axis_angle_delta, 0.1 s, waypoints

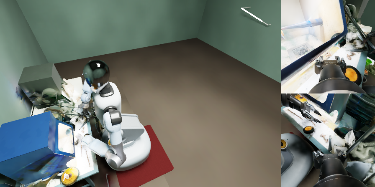R 274 -280 48, 27 25 -93, 67 -74 0, 83. L 409 -80 30, 54 -57 -62, -73 -69 0, 66. Camera 41 835 1366, -28 -68 -68, -93 38 0

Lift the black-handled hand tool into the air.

right position: 0.2 -0.1 0.0; rotation: 0.18 -0.43 -0.88 0.5; gripper: 8.3
left position: 0.7 -0.2 -0.1; rotation: 0.18 0.14 0.97 0.5
